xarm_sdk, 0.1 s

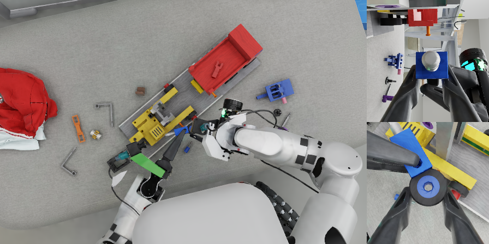R 259 -40 117, 32 62 -72, 89 -46 0, 25. L 256 -2 113, 72 -69 0, -2 -2 100, 19. Camera 204 9 1023, 9 -3 -100, -22 -97 1
right.set_servo_cartesian([259.0, -39.7, 117.4, -180.0, -44.0, 62.5])
right.set_gripper_position(511)
left.set_servo_cartesian([256.1, -1.9, 112.8, 90.0, -1.7, 46.5])
left.set_gripper_position(387)

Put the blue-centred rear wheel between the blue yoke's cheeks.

right.set_servo_cartesian([259.5, -36.9, 117.3, -180.0, -44.1, 62.4])
right.set_gripper_position(0)
left.set_servo_cartesian([256.1, -1.9, 112.7, 90.0, -1.7, 46.5])
left.set_gripper_position(0)
